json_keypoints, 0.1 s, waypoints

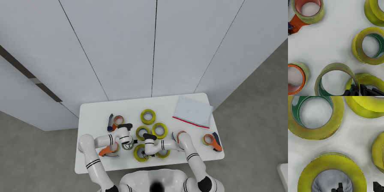R 218 24 49, -4 2 -100, -33 -94 0, 58. L 298 136 142, 7 -6 -100, 4 -100 7, 7. Camera 59 47 1397, 45 -2 -90, -8 -100 -2
{"right": {"points": [222.9, 22.2, 168.6, 231.0, 61.2, 48.8, 204.8, -12.5, 48.6]}, "left": {"points": [290.0, 143.8, 261.5, 298.5, 123.0, 142.9, 297.5, 149.6, 141.2]}}

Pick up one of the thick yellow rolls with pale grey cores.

{"right": {"points": [224.5, 21.7, 157.1, 226.1, 41.2, 37.2, 213.5, 5.5, 37.2]}, "left": {"points": [288.0, 144.5, 260.8, 297.9, 126.5, 142.1, 297.1, 146.4, 140.7]}}
